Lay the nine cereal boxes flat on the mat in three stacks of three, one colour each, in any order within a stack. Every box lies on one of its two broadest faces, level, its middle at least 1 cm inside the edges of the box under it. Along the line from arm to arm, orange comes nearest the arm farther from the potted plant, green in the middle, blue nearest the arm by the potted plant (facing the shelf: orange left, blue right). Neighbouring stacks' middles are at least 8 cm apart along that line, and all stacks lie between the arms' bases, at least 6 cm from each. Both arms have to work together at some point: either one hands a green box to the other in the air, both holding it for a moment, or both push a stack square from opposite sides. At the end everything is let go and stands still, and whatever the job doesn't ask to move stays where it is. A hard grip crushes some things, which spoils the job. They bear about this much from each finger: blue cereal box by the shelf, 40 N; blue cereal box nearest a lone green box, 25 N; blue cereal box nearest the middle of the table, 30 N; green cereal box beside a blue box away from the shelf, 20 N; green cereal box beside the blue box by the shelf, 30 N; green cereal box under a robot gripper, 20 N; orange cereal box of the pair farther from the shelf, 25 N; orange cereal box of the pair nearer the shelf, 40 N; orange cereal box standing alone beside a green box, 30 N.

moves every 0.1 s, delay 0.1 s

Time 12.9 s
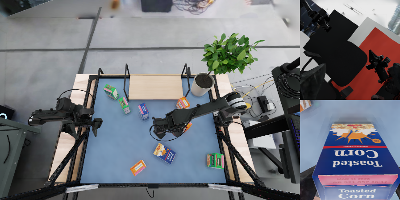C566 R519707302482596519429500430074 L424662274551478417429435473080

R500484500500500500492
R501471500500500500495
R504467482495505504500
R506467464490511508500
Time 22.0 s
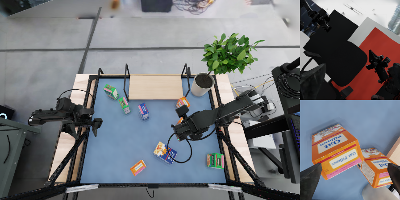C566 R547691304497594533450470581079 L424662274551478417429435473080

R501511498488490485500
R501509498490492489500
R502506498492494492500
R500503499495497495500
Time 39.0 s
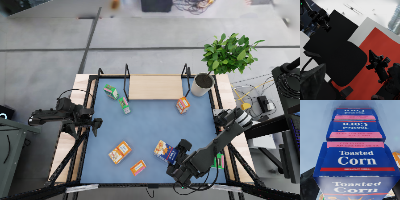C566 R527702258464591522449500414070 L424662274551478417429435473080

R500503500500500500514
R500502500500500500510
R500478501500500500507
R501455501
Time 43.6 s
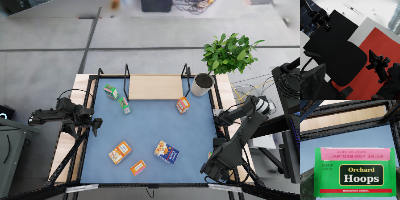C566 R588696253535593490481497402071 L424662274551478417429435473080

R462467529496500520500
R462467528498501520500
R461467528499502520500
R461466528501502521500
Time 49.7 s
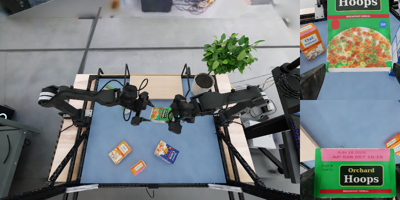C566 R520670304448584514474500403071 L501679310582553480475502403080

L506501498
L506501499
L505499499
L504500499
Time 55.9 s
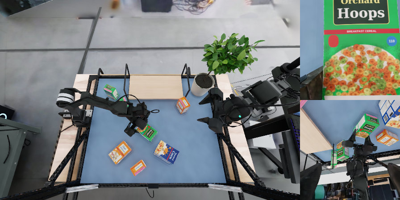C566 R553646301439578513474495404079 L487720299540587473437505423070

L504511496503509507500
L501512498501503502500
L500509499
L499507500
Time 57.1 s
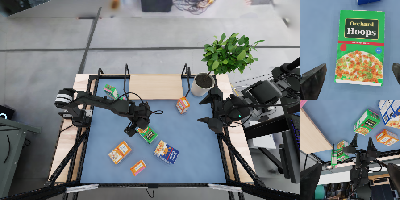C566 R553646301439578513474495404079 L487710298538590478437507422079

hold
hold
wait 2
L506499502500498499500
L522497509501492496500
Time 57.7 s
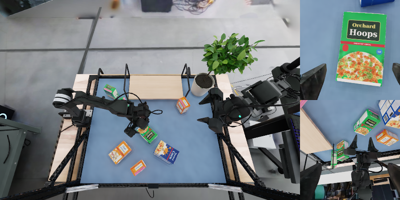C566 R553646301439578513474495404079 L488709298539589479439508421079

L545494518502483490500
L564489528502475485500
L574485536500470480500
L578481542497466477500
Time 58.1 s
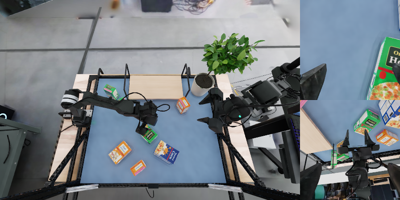C566 R553646301439578513474495404079 L503708304553585490457516411079

L576478545494465474500
L568477546492466473500
L556477543491469474500
L544480537491474476500
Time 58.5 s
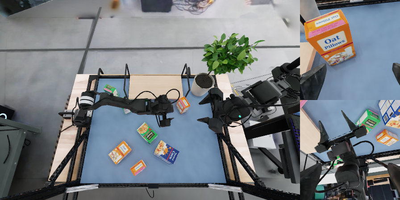C566 R553646301439578513474495404079 L536700323578559521515515402079

L530484529493480480500
L517491519496488488500
L506496508498495495500
L501499501
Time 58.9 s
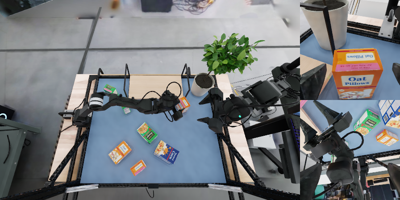C566 R553646301439578513474495404079 L547695333582543537541501409079

hold
hold
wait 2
L502502501500499500500
L504505502499497501500
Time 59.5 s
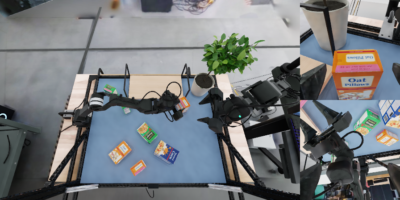C566 R553646301439578513474495404079 L548695333583542537541501409079

L506508503
L507509503
L507511503
L507510502
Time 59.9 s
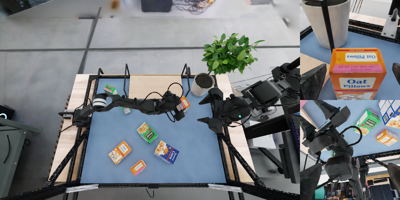C566 R553646301439578513474495404079 L550698334581543539543500410079

L507510503
L508509503
L507510504
L507510503
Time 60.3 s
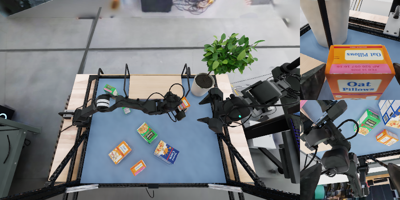C566 R553646301439578513474495404079 L552703336581544539543500410079

L506507503
L506505502
L503504501500500500495
L502501500501500500495
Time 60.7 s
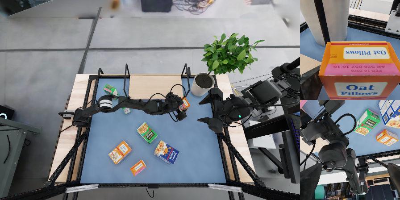C566 R553646301439578513474495404079 L555706336581544539543500410078

L501500500501500500491
L500498501500500500491
L499482501500500499492
L499470500500500499495
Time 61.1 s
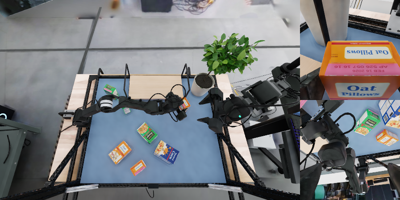C566 R553646301439578513474495404079 L555706337581544539543501410069

L484465489495503505500
L469467477489506510500
L461471471486507513500
L460470471486507513507
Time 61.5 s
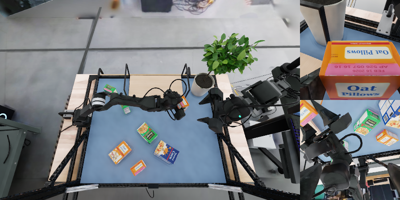C566 R553646301439578513474495404079 L547693331579554531539496408068

L460469471486506514500
L461469472486505514500
L461469471486503514500
L460469471487503515500
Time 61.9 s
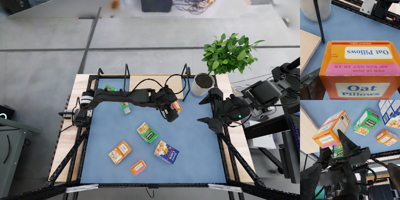C566 R553646301439578513474495404079 L532680320568572513535484408068

L476482483493502509500
L492492495498501503500
hold
hold
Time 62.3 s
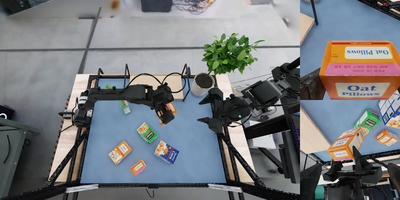C566 R553646301439578513474495404079 L524673314560580505535479409068

hold
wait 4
L496507492497500502500
L483525472491501510500
L463547447484501521500
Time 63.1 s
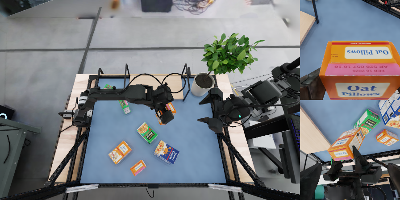C566 R553646301439578513474495404079 L523674314559580505535480409068

L439561430479499531500
L419563425479496539500
L404557429482493544500
L398546440487490545500
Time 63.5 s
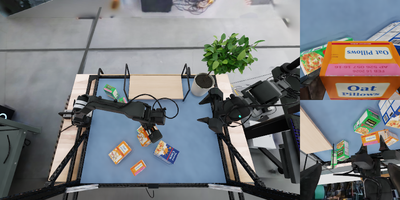C566 R553646301439578513474495404079 L496697285518597481550475417068

L404532454492489541500
L422519470497490533500
L451509484500494521500
L480503494500498508500
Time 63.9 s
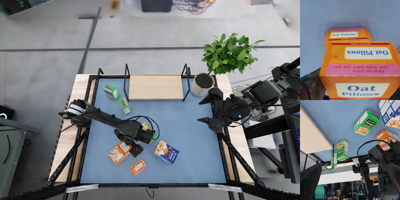C566 R553646301439578513474495404079 L461708269472592472569499427068

L496500499
L500500500
hold
hold
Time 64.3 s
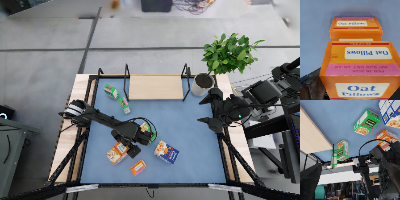C566 R553646301439578513474495404079 L458708268469591472569501428068

hold
L500506500
L500512500
L500515500
L500513500
L500509500
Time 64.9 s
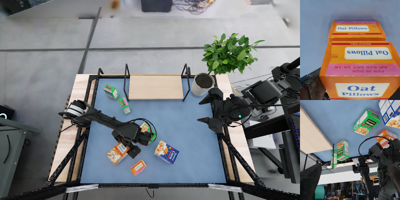C566 R553646301439578513474495404079 L458712268469591472569501428068

L500506500
L499504500501500501514
L499502499500500501512
L499478500500499500508
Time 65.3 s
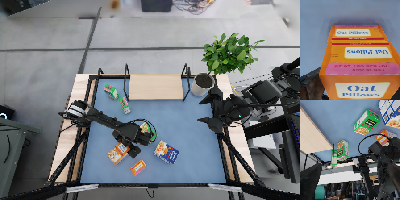C566 R553646301439578513474495404079 L458714268469591472569501428071

L499456500
L508456491500505494500
L518469482500511488500
L523476477499513485500
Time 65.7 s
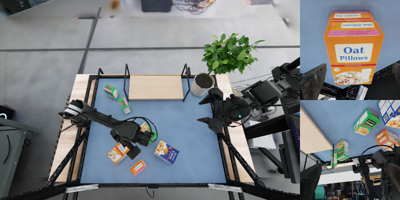C566 R553646301439578513474495404079 L460701265472592472567498426079

L523476478499512485500
L513487488500507492500
L505496496500503497500
hold
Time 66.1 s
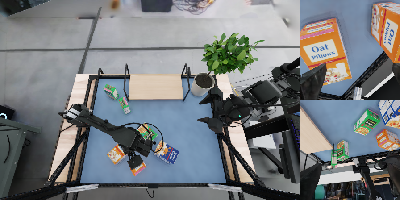C566 R553646301439578513474495404079 L467693258484595474554487417079

hold
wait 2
L503500497500505494500
L507500494500510488500
L509500492500512485500
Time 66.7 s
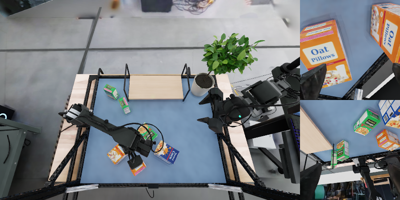C566 R553646301439578513474495404079 L468694258487596475550485415079

L509499492500513485500
L508499493500513485500
L508500494500513485500
L507500494499512485500
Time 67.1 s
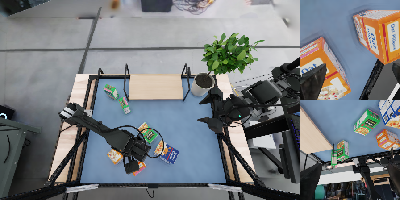C566 R553646301439578513474495404079 L472694254502597475530476408079

L506500494500512486500
L507499495500513485500
L506499495500513485500
L506500495499513485500
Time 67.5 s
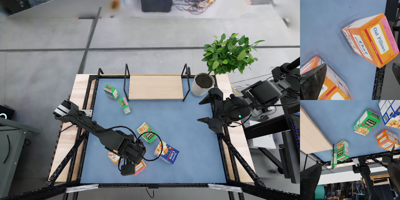C566 R553646301439578513474495404079 L474694252517595473507471405079

L506499495499512485500
L505499497500507491500
L504499497500508491500
L504500496500510488500
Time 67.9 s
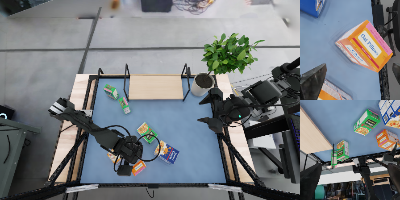C566 R553646301439578513474495404079 L476694250528591468488470405079

L505500496500513485500
L505499496500512485500
L503499498500507491500
L502500498500507492500
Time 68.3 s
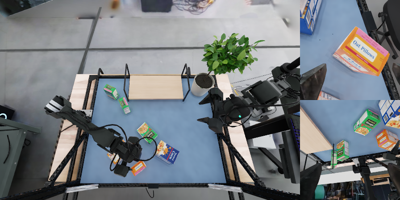C566 R553646301439578513474495404079 L478694249538585463468474409079

L503500498499508490500
L503500498499508490500
L502500498500507491500
L502500498500507491500
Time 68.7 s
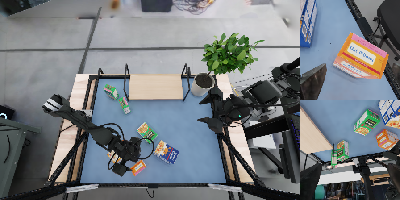C566 R553646301439578513474495404079 L479695248544579458456478413079

L503500498500508491500
L501500498500506494500
L501500499500506494500
L502500498499507491500
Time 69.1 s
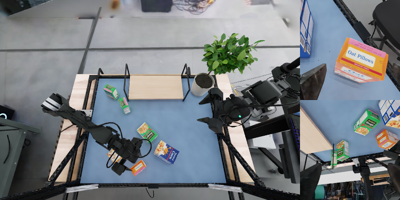C566 R553646301439578513474495404079 L479695247548574453446483418079

L502500498500508490500
L502501499500508490500
L501501499500509490500
L501501498500509490500
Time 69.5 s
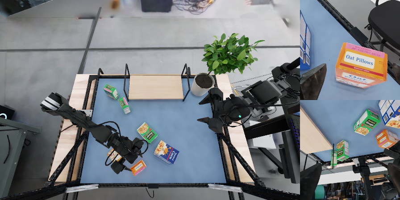C566 R553646301439578513474495404079 L480695247551568447435490424079

L501501499500508490500
L501501498499508490500
L501502499499509490500
L500501499500506494500
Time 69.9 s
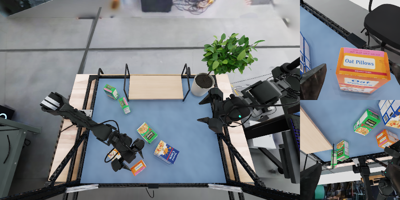C566 R553646301439578513474495404079 L480696246553560440426498433079

hold
hold
hold
hold
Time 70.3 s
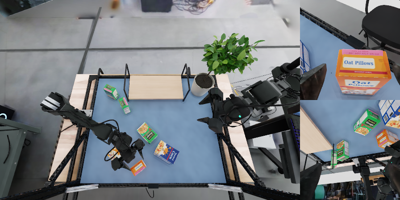C566 R553646301439578513474495404079 L480696246553558438423501436079

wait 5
L498502498500503500500
L496503496500506500500
L497504496500505500500
L500506497
L502509496
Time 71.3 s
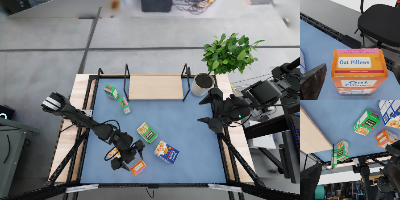C566 R553646301439578513474495404079 L480697245550558435420501440079

L503511495
L503512496
L503512496
L504511496
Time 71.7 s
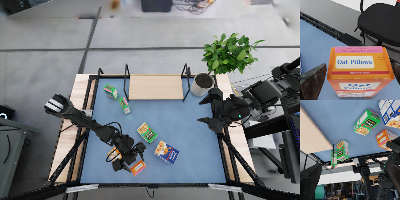C566 R553646301439578513474495404079 L480701243549558435420501440079

L503512496
L502510497
L502508497
L501504498500500500495
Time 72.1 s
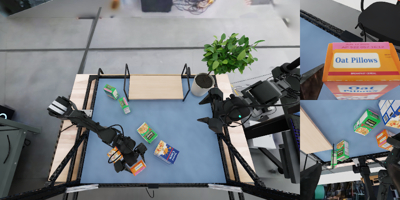C566 R553646301439578513474495404079 L482706242549558435420501440079

L500502499500500500495
L501499500500500500491
L501498500500500500491
L500483501500500500492
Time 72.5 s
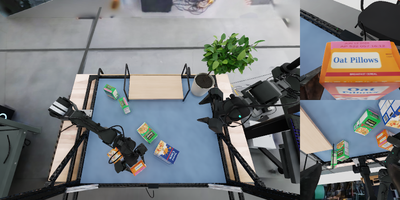C566 R553646301439578513474495404079 L482707241549558435420501440072

L500471501500500500495
L487459505508502500500
L477454509515504499500
L470452511519506499500
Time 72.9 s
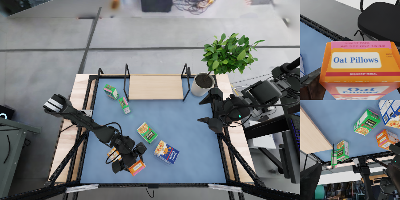C566 R553646301439578513474495404079 L479695242548563439419504442068

L472452512519506499507
L471452513519507499500
L470452513519507499500
L471452513518508499500
